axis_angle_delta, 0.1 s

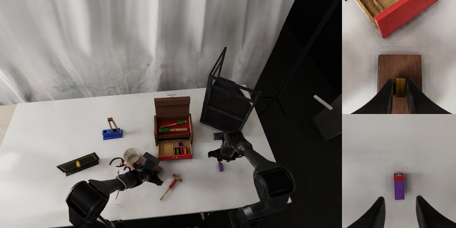R 255 -251 80, 0 0 -100, -1 -100 0, 36. L 240 93 38, 39 -32 -86, -64 -77 0, 18. Camera -121 25 1057, 56 -4 -82, -9 -100 -1

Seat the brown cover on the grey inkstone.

right position: 0.0 0.0 0.0; rotation: 0.42 0.90 0.09 0.1; gripper: 3.7
left position: 0.0 0.0 0.0; rotation: -0.45 -0.88 -0.16 0.1; gripper: 6.0
